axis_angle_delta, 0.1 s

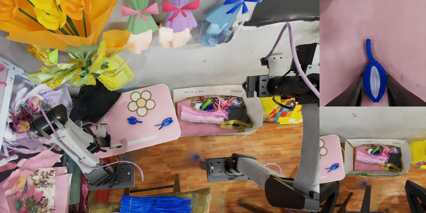R 281 -318 492, 46 0 -89, 2 -100 0, 90. L 192 364 15, 31 -2 -95, -5 -100 0, 31. Camera 59 36 1029, 29 -1 -96, -6 -100 -1

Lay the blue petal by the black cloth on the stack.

right position: 0.0 0.0 0.0
left position: 0.0 0.0 0.0; rotation: 0.59 -0.68 -0.45 0.1; gripper: 2.2
